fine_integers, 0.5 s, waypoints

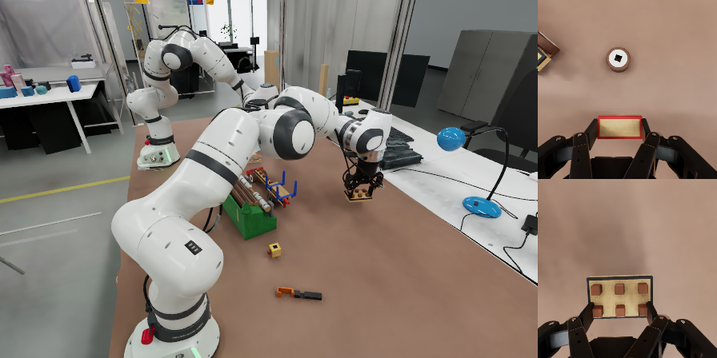R 711 -249 84, -1 2 -100, 97 -24 -1, 77. L 602 283 81, 27 2 -96, 17 -99 2, 63. Camera 53 -936 716, 30 79 -53, 93 -36 0
71135,-24886,8424,-24565,-19245,-140,7743,60194,28308,8098,31010,2640,4278,6291

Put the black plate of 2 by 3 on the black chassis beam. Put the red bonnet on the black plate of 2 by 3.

70741,-25668,8710,-24772,-19335,77,3698,59489,28966,8298,31250,2752,3994,2236
